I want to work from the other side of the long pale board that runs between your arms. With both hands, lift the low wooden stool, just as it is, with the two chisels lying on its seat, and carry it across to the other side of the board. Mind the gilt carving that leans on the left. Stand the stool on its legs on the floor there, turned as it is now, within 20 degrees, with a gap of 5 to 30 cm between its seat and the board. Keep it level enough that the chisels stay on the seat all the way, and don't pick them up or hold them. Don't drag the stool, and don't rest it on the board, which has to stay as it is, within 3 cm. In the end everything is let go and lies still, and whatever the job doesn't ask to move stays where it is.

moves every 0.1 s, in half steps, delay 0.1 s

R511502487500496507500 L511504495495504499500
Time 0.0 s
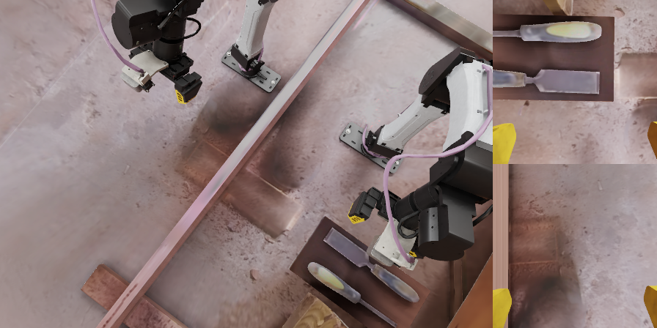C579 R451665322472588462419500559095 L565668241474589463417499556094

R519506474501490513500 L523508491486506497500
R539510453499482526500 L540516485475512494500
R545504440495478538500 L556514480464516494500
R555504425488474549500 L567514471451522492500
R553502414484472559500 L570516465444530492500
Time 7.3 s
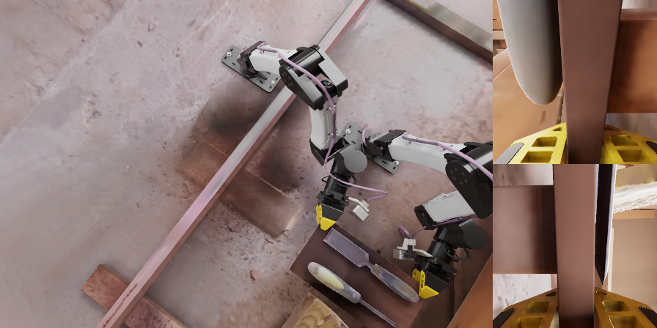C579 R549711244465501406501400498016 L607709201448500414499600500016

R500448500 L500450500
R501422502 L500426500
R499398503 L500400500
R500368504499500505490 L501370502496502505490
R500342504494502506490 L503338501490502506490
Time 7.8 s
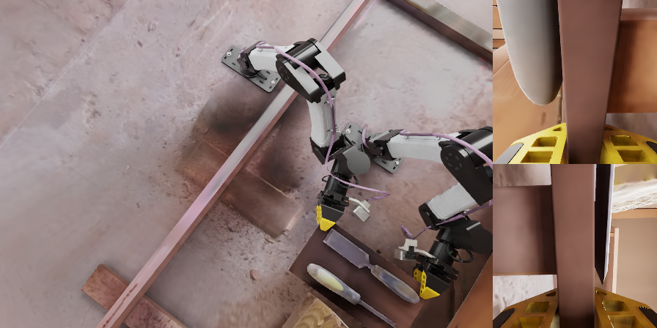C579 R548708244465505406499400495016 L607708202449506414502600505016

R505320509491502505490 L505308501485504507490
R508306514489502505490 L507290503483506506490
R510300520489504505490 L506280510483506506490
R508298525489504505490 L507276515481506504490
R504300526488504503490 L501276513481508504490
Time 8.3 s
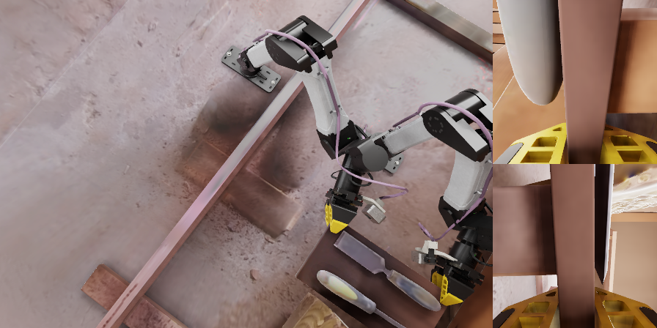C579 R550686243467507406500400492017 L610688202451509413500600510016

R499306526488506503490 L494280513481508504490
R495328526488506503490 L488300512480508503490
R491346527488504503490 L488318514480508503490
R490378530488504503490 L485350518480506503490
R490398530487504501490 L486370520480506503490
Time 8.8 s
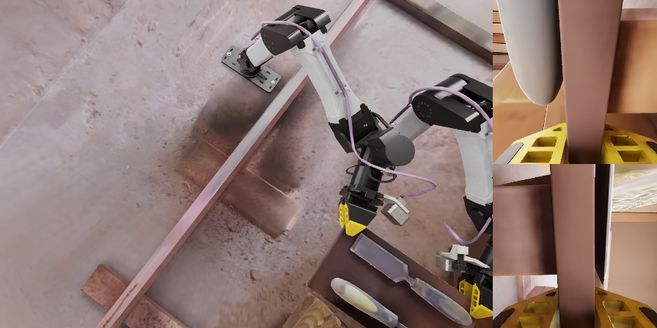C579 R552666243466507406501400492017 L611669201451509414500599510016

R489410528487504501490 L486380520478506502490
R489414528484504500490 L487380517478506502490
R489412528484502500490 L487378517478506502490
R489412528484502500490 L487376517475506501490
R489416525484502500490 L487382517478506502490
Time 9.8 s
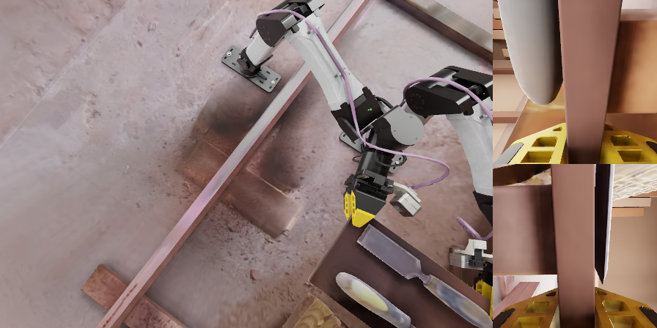C579 R551653247464500407502400499016 L609653204448501415499600502016

R502516492 L504506495
R503516493 L504510495
R503516493 L504512495
R504516495 L503512493
R502516496 L502514496
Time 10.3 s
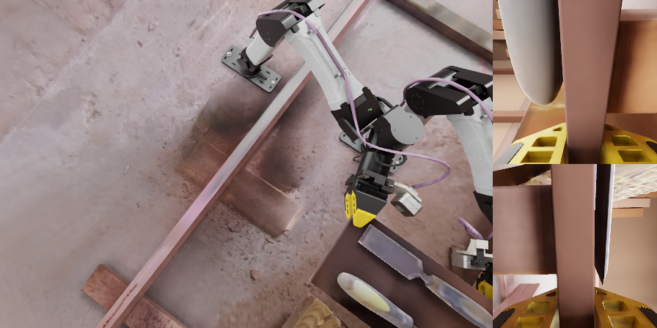C579 R551652247465500406501400499016 L609651204448500415499600500016

R502514496 L502514496
R502514496 L502512496
R502512496 L502510496
R502510496 L502506496
R502508496 L502504496
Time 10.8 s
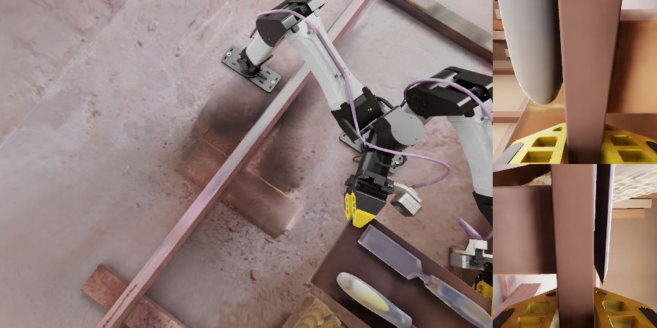C579 R551653247465501406502400498016 L609653204448500415498600501016

R502508496 L503502498
R501506497
R501504497
R501504497
R502504499
hold
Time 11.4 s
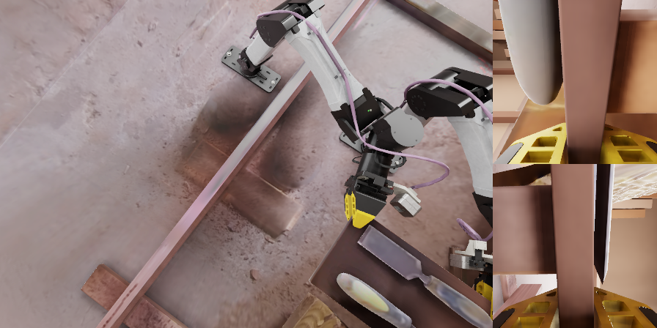C579 R551654247465501406501400498016 L609653204448500415498600501016

R488502507 L488498507
R477504516 L475498517
R454504532 L452496534499500498490
R432496550 L434486549
R407482570 L406468569493502500490
R394474583 L392456580490500499490
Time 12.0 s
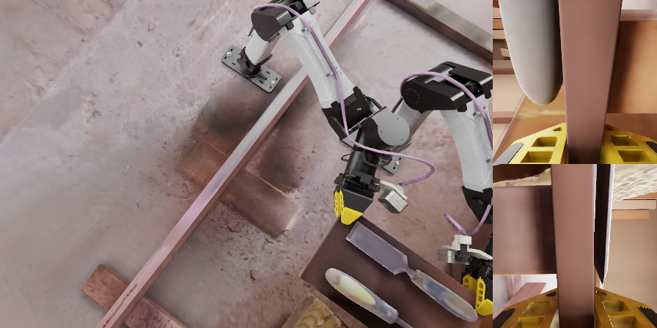C579 R545657250466503406500400497016 L604657207449502414499600503016

R382474590495502503490 L381452589487500498490
R380476592494502501490 L378448593483498499490
R379476590491500501490 L379442594479498501490
R381476589491500501490 L382438595476498503490
R387476583491500501490 L388432594475496506490
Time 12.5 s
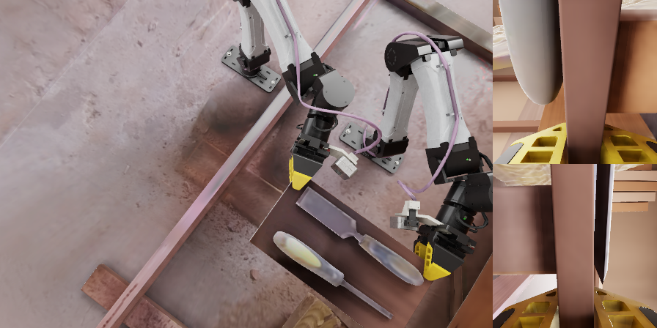C579 R523655265465502406500400498016 L581654222448501415500600502016

R392472580490498499490 L396426594473496509490
R402470574488498500490 L409426588473494514490
R412466567486496499490 L420426584474494516490
R419460563481496500490 L426430578478494518490
R422452561478496502490 L428432574481494519490
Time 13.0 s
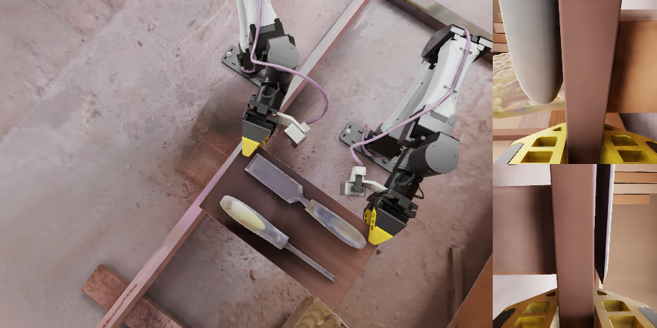C579 R496654282463503407500400497016 L554654239447503415500600503016

R417442567474496504490 L419440575483496518490
R408432572470496509490 L405448574486498516490
R400426575470498511490 L394450572485500514490
R401414576465498516490 L390444569484502512490
R404408573465498519490 L394430564479504512490
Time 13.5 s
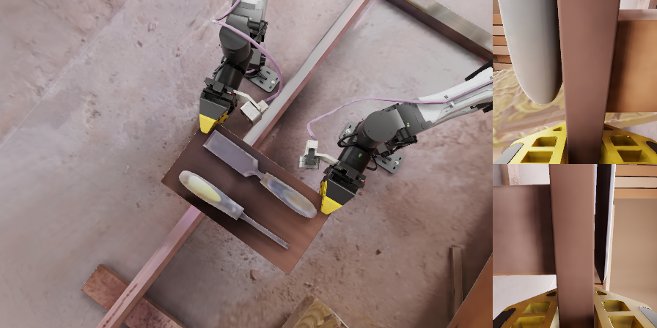C579 R474659296463510408498400490016 L533660254448509415502600509016

R405404571466498521490 L395422562477504509490
R400410575469500519490 L389422560477506509490
R395422573474500518490 L386426560479504508490
R391428571476500515490 L383428557479504508490
R388430570479500515490 L383428557482504509490
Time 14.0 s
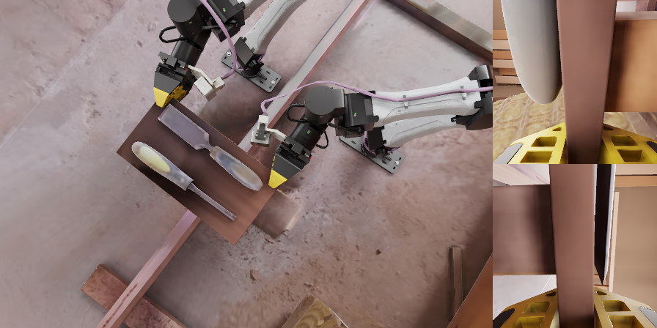C579 R450661311459511409495401490016 L507661267444508418504600508016

R388428570479500515490 L384426556483502510490
R388422570482500516490 L384424556484502512490
R390420569482500516490 L387424557487500513490
R391424571483500515490 L390426558488500514490
R390430574484500512490 L391430559489500513490
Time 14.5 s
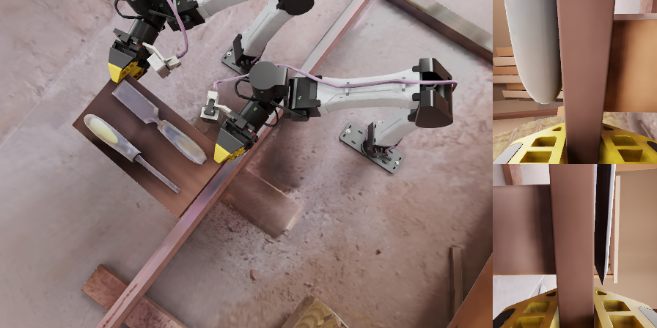C579 R423664326456510411491401493016 L479660280439507421506600503016

R390434576486502511490 L393434563492498514490
R391440578489500509490 L395440566493498511490
R393448579490500506490 L397444569495496510490
R399474576490498503490 L406468569495494508490
R405500574489498502490 L412492567494494506490
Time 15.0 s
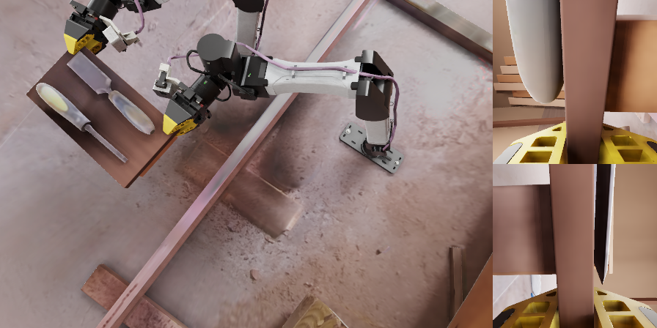C579 R398663343453506412493400497016 L452659295437503423504600501016

R422538561491496501490 L429530557495494503490
R437562550493496500490 L442554547495494503490
R460578531493496500490 L465574531496494505490
R476582519493496504490 L479584520498494508490
R495582508493498504490 L492584510496494509490
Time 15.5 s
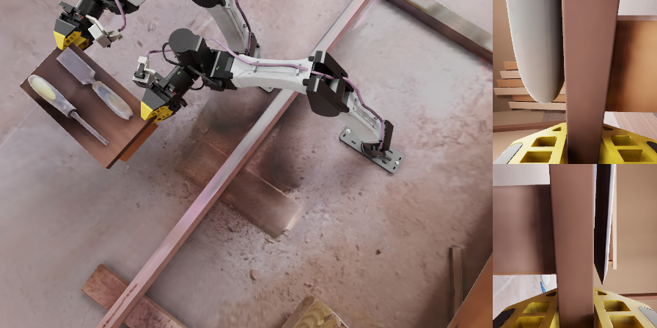C579 R382682354454505411491400499016 L437676307437504423506600500016

R507584503495498503490 L502586503496494509490
R512572500495498503490 L507578500497494511490
R514562496495496503490 L509570499497494511490
R513550494495496503490 L509558499497494511490
R514546492494496501490 L507550500496494509490
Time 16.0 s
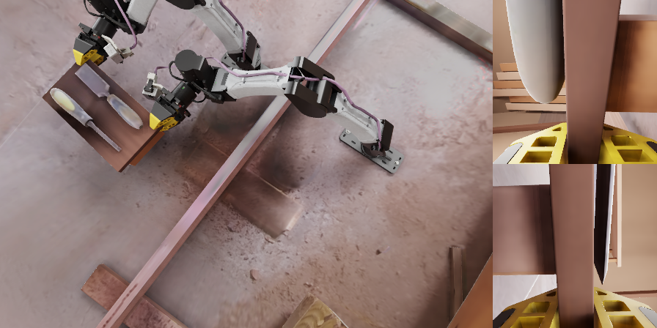C579 R382703356453505412491400500016 L435697308437504423506600500016

R515534491494496501490 L509538499498494508490
R515530491495496499490 L509530499497494507490
R514532492494496494490 L507528500495498503490
R512536493495496491490 L504530500
R510532494494498490490 L502528499
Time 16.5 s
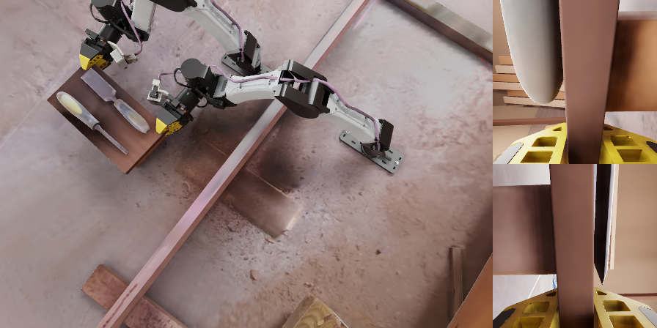C579 R382710356454501411499400499016 L436708308439501421501600501016

R508526493495498489490 L498524497494500494490
R508524493495500489490 L498526497493500492490
R506522494495500489490 L497528495495500491490
R507522496495500489540 L497528495495502491540
R507522496495500489540 L497528495495502491540
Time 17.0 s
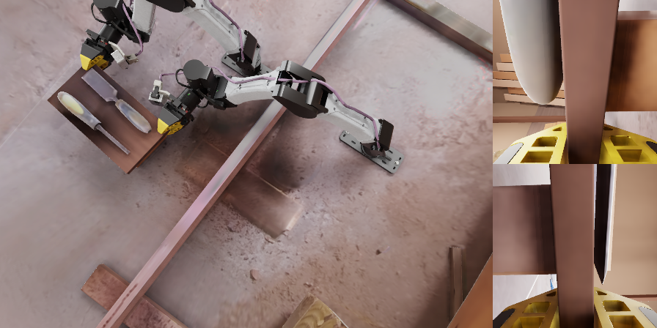C579 R382710356454500411501400499020 L437709308439500421498600501020

R507522496496500486540 L497530495493502488540
R504526495494500483531 L498552497486500469532
R505528497494500483525 L499564498482502459526
R503526498495502484511 L497570499480502456511
R503522498497502488500 L494576501480506451500
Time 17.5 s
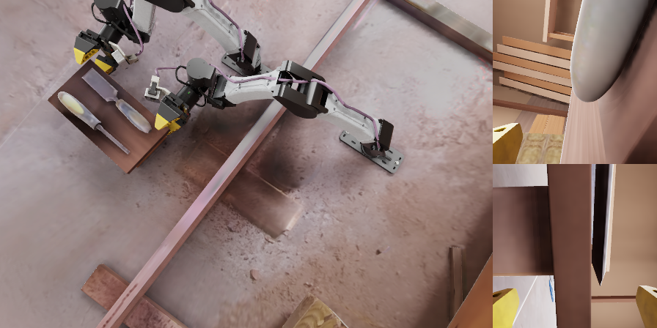C579 R382710356454500411500400500084 L437702308441495419482598507085

R503512498498500492500 L494574501481506453500
R502506499 L496572500484504458500
L500558500487500468500
L503536501492498479500
L504512500495498489500
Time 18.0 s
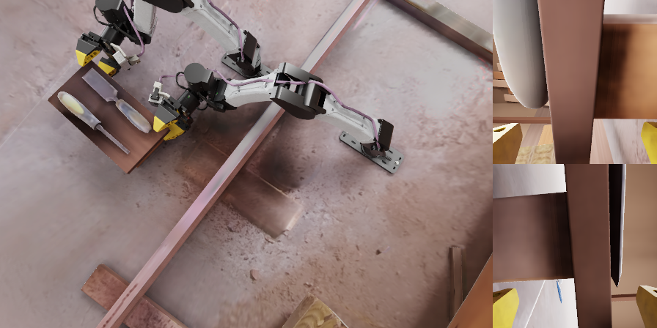C579 R383712356454501411496400501084 L436710308438499421498600501085

L504496500
L504490500
L503486501
L503486501501498506500
L501486502501498506500
L501486502501498506500
L501486502501498506500
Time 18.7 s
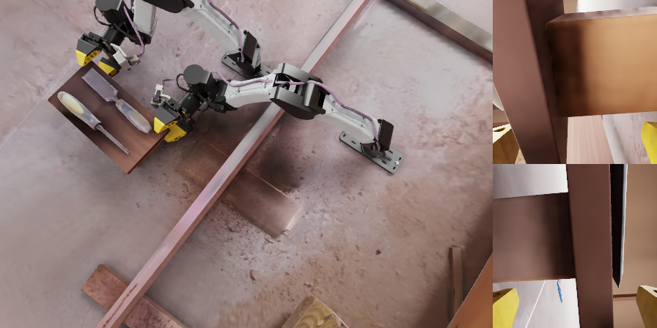C579 R383713356454501411495400502084 L436714308438501421505600498085

L501486502
L498488501
L498490501
L498490501
L498492501
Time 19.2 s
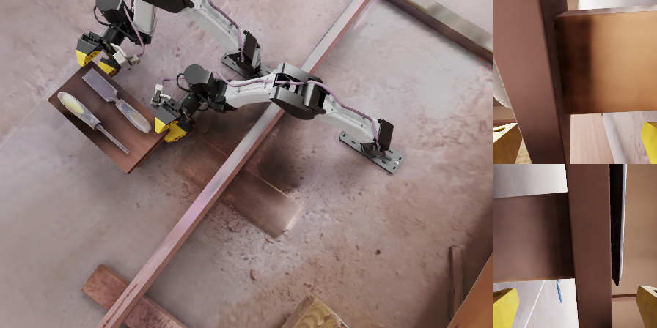C579 R383712356454501411496400501084 L437713307439500421503600498085

L498492501
L498492501
L498494501
R506496513 L508492514
R514494527 L518492526
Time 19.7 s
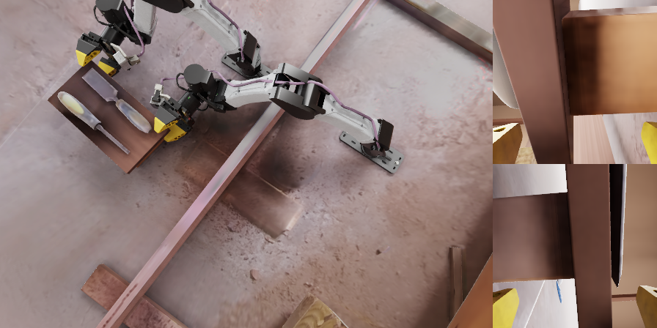C579 R383712356454501411496400501084 L436712307439500421502600498085

R528482553 L537482545
R538468575 L552472567
R535454573 L551462565
R532442556503498505500 L543454551
R520448525504496507500 L529464520
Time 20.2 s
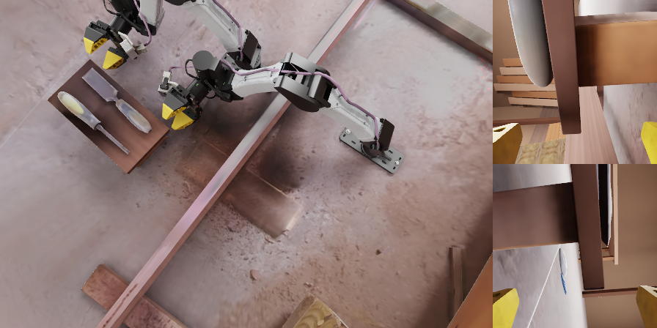C579 R388712367452501412493400503084 L442710318438500422503600498085

R515464505503494505500 L519482500
R509478499 L513498490
R507484500 L510502489
R505482501 L508502490
R504482502 L506502491
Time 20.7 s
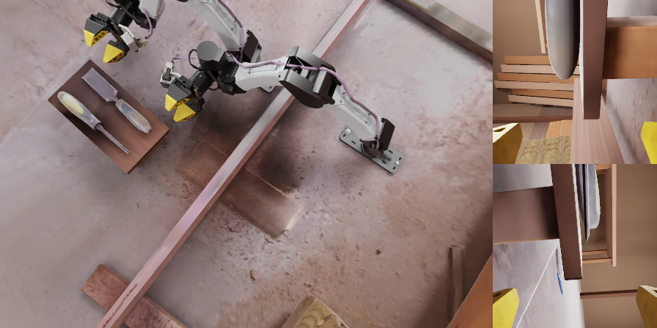C579 R389709369453501411494400502084 L444706321438499421501600499085

R504480502 L505498492
R503482501 L503494493
R501488502 L501492495
L501496497
hold
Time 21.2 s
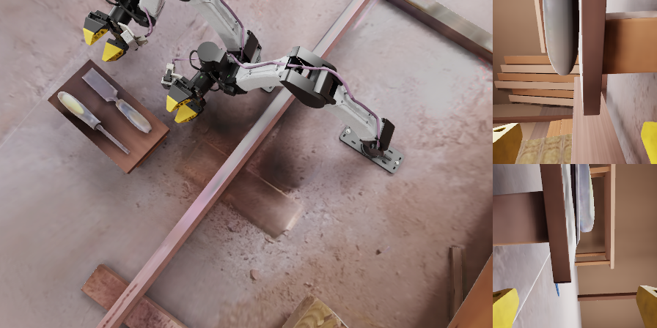C579 R390707368455501411496400501084 L445706320439500421501600498085

L500506500
L500506500
L500506500
L500506500
L500504500
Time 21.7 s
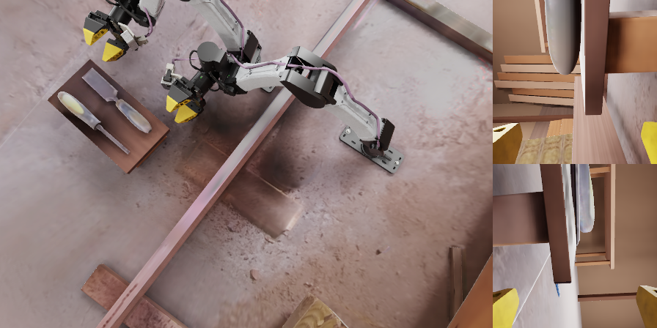C579 R390707368455501411496400501084 L445706320439500421501600498085

L500504500
hold
hold
hold
hold
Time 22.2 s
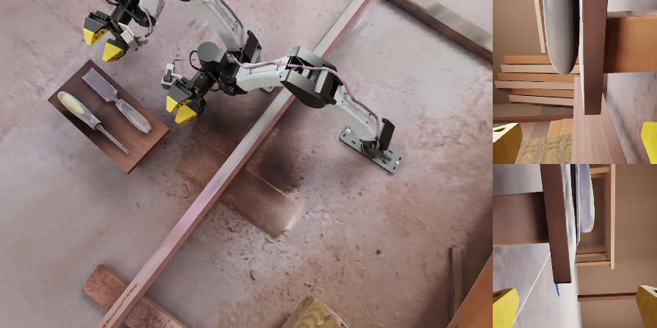C579 R390707368455501411496400501084 L445706320439500421502600498085

hold
hold
hold
hold
